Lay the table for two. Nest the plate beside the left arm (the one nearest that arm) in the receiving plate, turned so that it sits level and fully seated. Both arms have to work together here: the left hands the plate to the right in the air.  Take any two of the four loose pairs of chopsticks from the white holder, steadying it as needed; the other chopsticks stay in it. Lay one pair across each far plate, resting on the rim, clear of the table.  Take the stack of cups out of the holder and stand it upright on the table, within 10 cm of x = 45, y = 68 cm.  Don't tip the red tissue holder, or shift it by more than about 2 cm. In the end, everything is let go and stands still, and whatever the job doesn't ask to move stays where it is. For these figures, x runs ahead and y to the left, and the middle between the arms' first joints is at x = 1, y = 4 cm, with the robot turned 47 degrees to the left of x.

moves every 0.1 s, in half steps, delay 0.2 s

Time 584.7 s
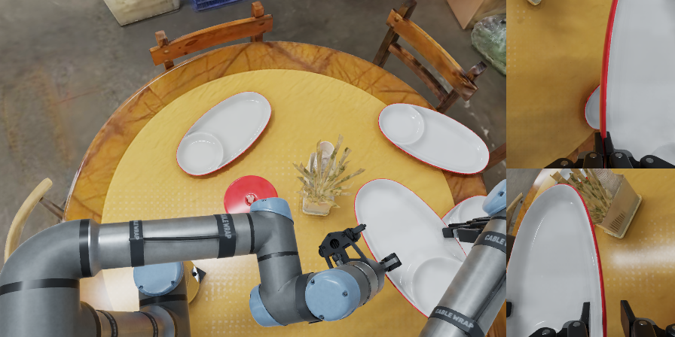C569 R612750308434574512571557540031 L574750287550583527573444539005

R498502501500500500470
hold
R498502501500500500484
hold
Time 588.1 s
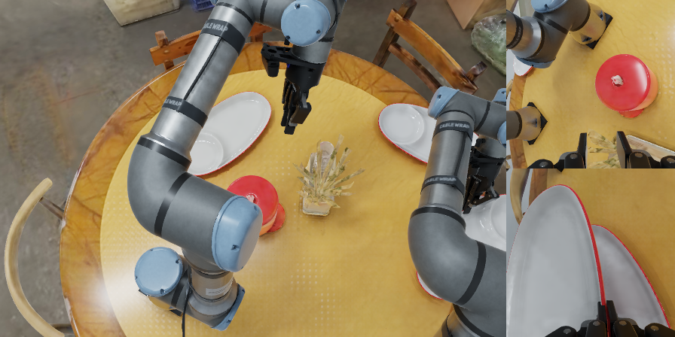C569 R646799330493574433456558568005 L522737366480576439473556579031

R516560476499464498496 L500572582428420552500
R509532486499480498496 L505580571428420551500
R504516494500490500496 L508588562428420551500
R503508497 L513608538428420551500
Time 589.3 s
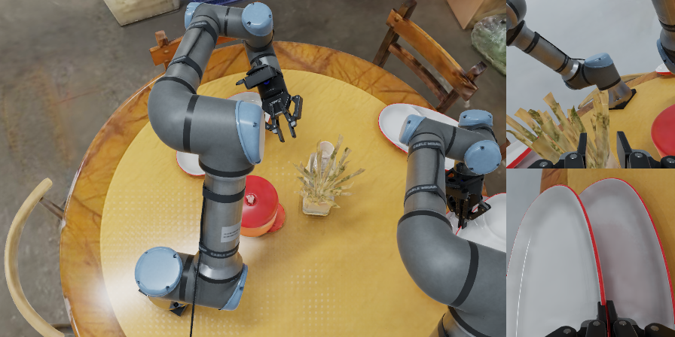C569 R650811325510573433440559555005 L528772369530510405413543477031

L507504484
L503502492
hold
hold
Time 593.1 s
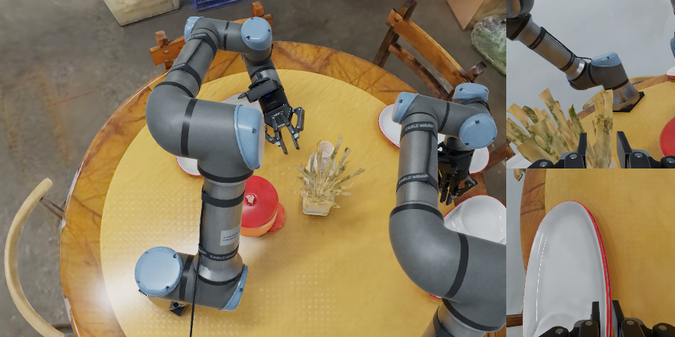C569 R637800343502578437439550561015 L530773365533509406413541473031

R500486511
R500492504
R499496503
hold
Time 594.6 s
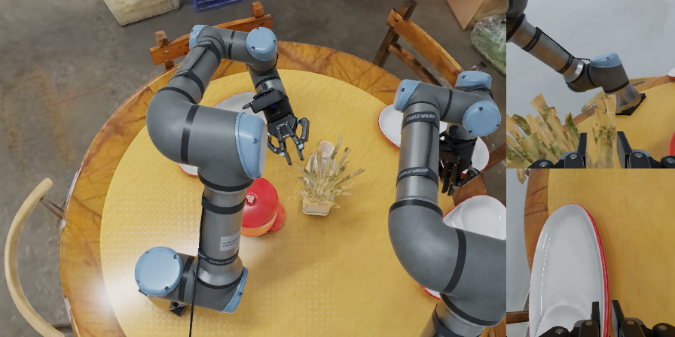C569 R637797345502578437439550561015 L533774356531508405413541475031

L505500485502500499470
L503500492502500499470
L502500495502500499470
hold
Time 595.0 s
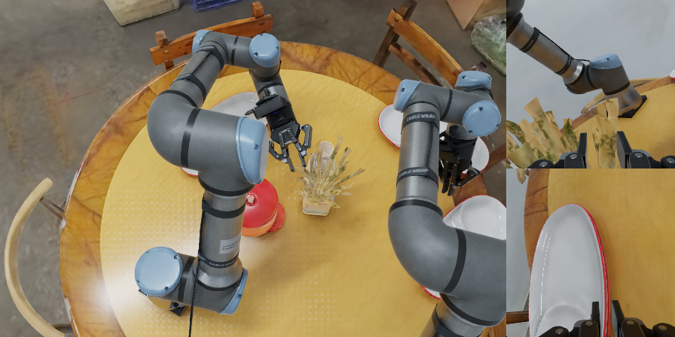C569 R637797345502578437439550561015 L534774353531508405413542475031

L501500497500500500482
L500500500500500500493
L500500500500500500493
L500500500500500500493
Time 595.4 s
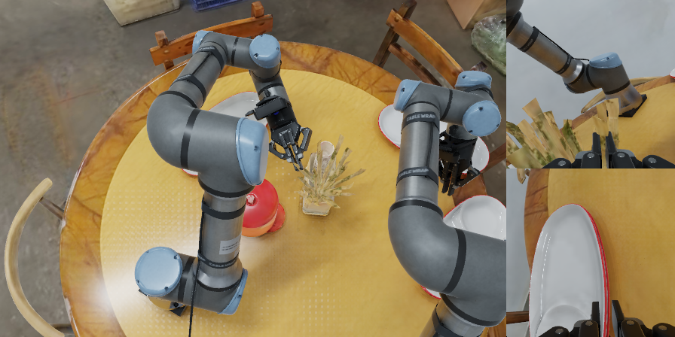C569 R637797345502578437439550561015 L534774353531509405413542475008

hold
L486472502
L473444502
L458414502
L446392505
L441380504
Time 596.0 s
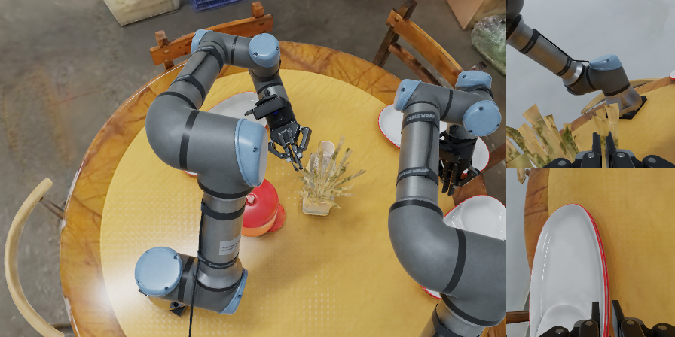C569 R637797345502578437439550561015 L532770353531509405413542475008

L437372504
L432362503
L428352503
L421340506503498503493
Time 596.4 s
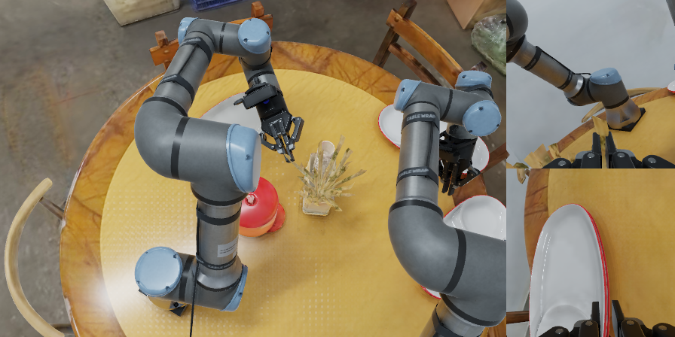C569 R637797345502578437439550561015 L525756353531509405413542475008

L412328507504496505493
L419376524524486523493
L429426537544476539493
L447498551563466554493
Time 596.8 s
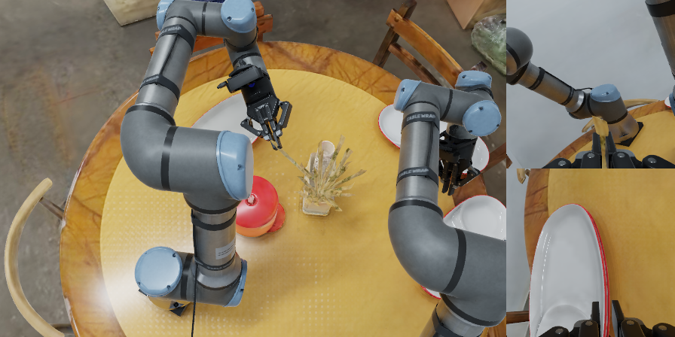C569 R637797345502578437439550561015 L516737354532511406412541475008

L466554561575458565493
L478592569582454570493
L486614572585452572493
L489624575585450572493
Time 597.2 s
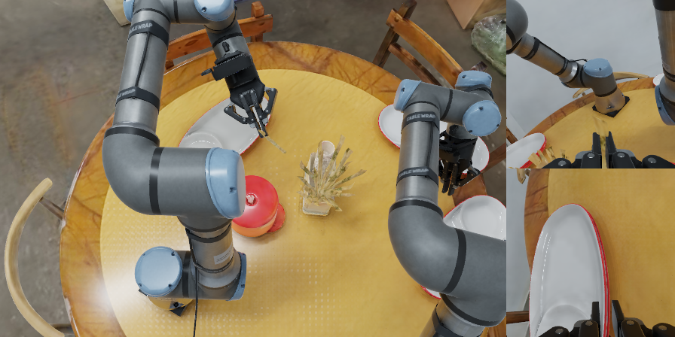C569 R637797345502578437439550561015 L510737359538543418408527472008

L490626577585450572493
L492630577586450573493
L492634577587450573493
L492644577587450573493
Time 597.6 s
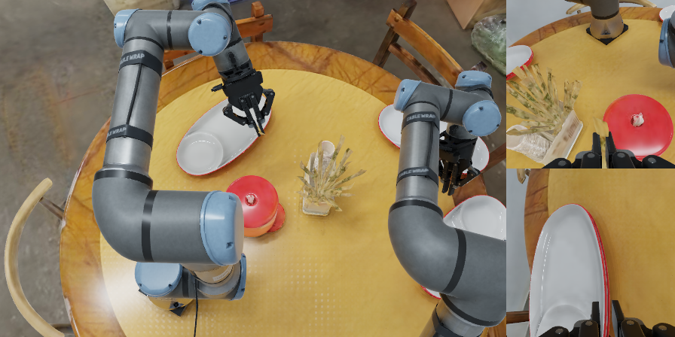C569 R637797345502578437439550561015 L509753368532579447409510460008

L490654577587450573493
L488676572583454566493
L488692567578456561493
L488700556566464551493
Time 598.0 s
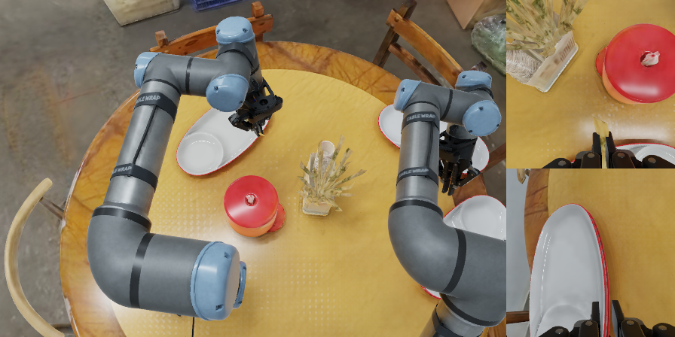C569 R637797345502578437439550561015 L508772377510598484417500445008

L488704546556470542493
L491682532538478530493
L493658520525486520493
L495610509515492511493
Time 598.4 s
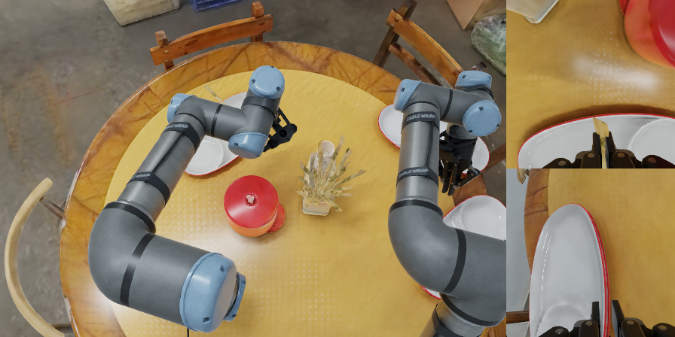C569 R637797345502578437439550561015 L506796384490599511426499433008

L497572503507496508493
L498540501504498505493
L498520501
L498510501
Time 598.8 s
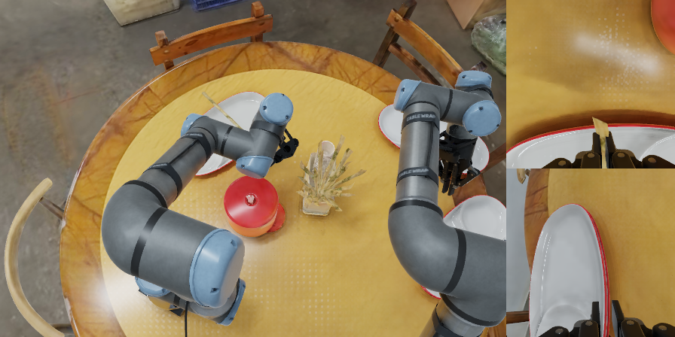C569 R637797345502578437439550561015 L506809386484597516428500431008

L500506500
hold
hold
hold
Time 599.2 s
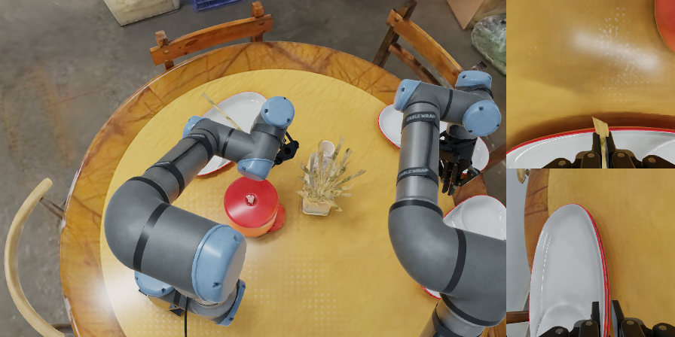C569 R637797345502578437439550561015 L506810386484597517428500430008

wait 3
L497522499
L497544499
L496556500
L496562500
L496556500
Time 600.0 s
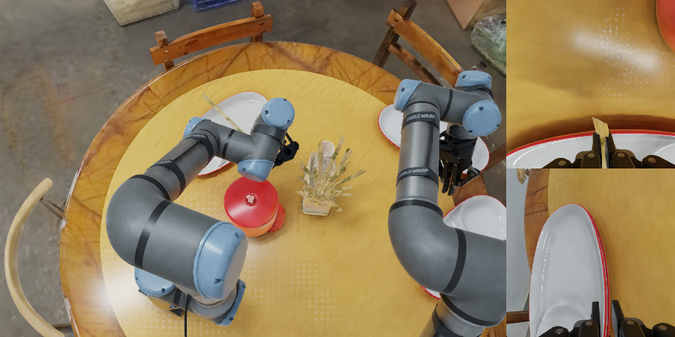C569 R637797345502578437439550561015 L506813385483597517428500431008

L498550501
L498536501
L498522501
L498512501500500500523
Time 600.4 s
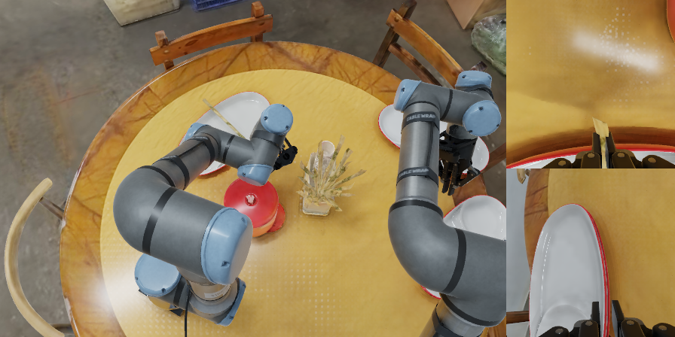C569 R637797345502578437439550561015 L505819385483597517428500431008

L498506501500500500523
L498504501500500500523
L498502501500500500523
L498502501500500500514
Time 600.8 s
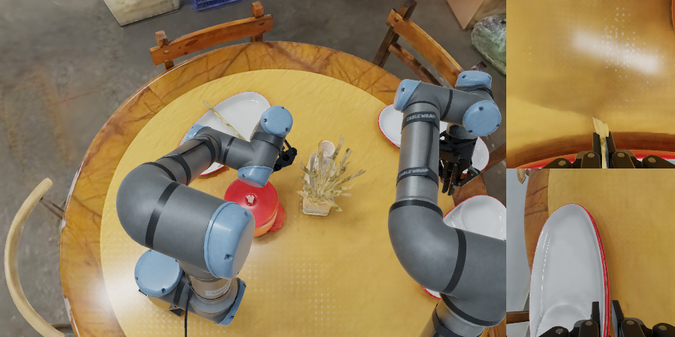C569 R637797345502578437439550561015 L505821385483597517428500431016

hold
hold
hold
hold
